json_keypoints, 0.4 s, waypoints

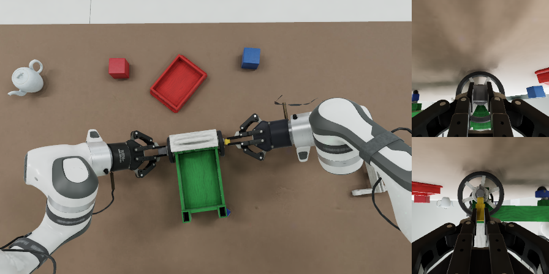R 534 -73 78, -9 91 -40, -99 -10 -1, 13. L 510 134 42, 14 -76 -64, 99 11 8, 21. Camera 454 0 873, 12 0 -99, -1 -100 0
{"right": {"points": [544.7, -183.1, 125.5, 550.5, -71.7, 78.1, 517.3, -75.1, 77.8]}, "left": {"points": [493.0, 225.0, 118.7, 529.9, 136.2, 43.9, 489.3, 131.5, 40.7]}}

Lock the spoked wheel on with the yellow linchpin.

{"right": {"points": [544.8, -183.3, 125.2, 558.0, -71.2, 77.9, 510.1, -76.0, 77.5]}, "left": {"points": [493.7, 224.3, 119.4, 519.4, 134.8, 43.1, 499.2, 132.5, 41.6]}}
